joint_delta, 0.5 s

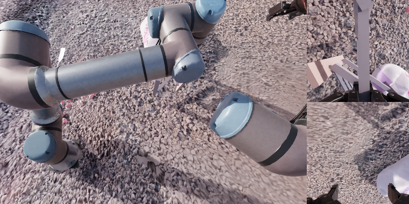R joints 44 -126 108 -92 -69 -40, 374 -533 425, 49 2 -87, 1 100 3, 88. L joints 7 -68 65 -85 -72 -32, 294 -135 332, 31 6 -95, 73 62 28, 17. Camera -188 24 894, 45 -3 -89, -10 -100 -2

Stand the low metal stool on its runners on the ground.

L540491465529425566483
